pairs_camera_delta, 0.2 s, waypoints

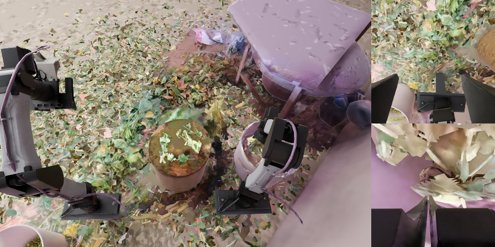R 372 63 1069, 32 31 90, -68 74 -1, 2. L -433 -58 739, -5 1 100, 100 -4 5, 87. Camera 1218, 2 -50 -86

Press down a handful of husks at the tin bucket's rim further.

R: position x=-5 y=+13 z=+8 rotation rx=-1.4 ry=-2.4 rz=-0.9 | L: position x=+0 y=+0 z=+0 rotation rx=+0.1 ry=+0.0 rz=+0.0
